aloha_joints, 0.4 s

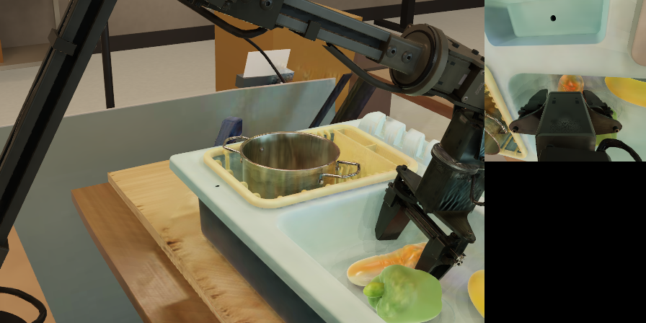R joints -4 29 -7 13 81 -8, 366 5 20, -20 23 -95, -4 -97 -22, 51. Camera 15 -396 329, 39 83 -40, 90 -43 0
[-0.077, 0.507, -0.128, 0.218, 1.409, -0.131, 0.91]

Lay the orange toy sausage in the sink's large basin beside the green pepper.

[-0.081, 0.440, -0.317, 0.204, 1.656, -0.084, 0.94]
